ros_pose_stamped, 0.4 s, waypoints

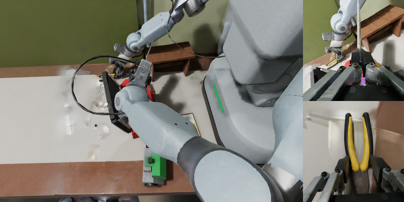R 578 -367 12, 56 8 -82, 15 -99 0, 39. L 381 -106 333, -12 -88 -47, -90 30 -32, 2. Camera 379 439 911, -3 -54 -84, -100 8 -1
right_pose: {position: {x: 0.5784, y: -0.3666, z: 0.0118}, orientation: {x: -0.952, y: -0.071, z: -0.296, w: 0.023}}
right_gripper: {position: 0.0387}
left_pose: {position: {x: 0.3808, y: -0.1057, z: 0.3329}, orientation: {x: 0.433, y: -0.739, z: 0.405, w: 0.321}}
left_gripper: {position: 0.0021}

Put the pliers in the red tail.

right_pose: {position: {x: 0.5784, y: -0.3668, z: 0.0116}, orientation: {x: -0.952, y: -0.071, z: -0.296, w: 0.022}}
right_gripper: {position: 0.0000}
left_pose: {position: {x: 0.4251, y: -0.0863, z: 0.3501}, orientation: {x: 0.596, y: -0.690, z: 0.266, w: 0.313}}
left_gripper: {position: 0.0000}
